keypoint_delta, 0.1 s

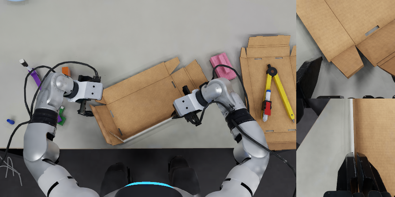R 80 898 210, -63 72 -27, -44 -5 90, 2. L -156 908 262, 51 86 -3, -12 4 -99, 83. Camera 938, 0 96 28, 100 0 0

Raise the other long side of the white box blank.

R500500500498500504502500496 L515503517463501469482524475
